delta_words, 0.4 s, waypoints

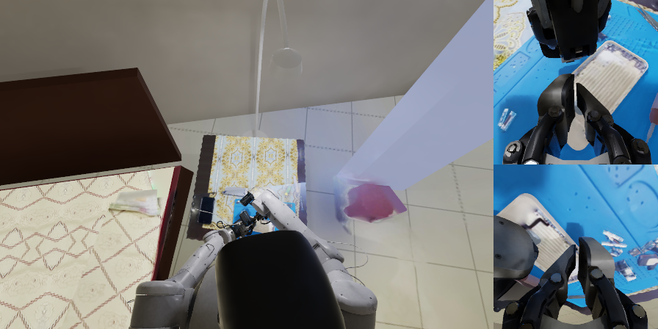R 84 1249 306, -1 100 0, 71 1 70, 1. L 49 1246 277, 79 37 49, 53 0 -85, 0. Camera 1277, 0 90 43, 100 0 0

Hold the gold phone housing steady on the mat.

R right 20 down 9 near 44 cw 3 tipright 1 close 1 L right 0
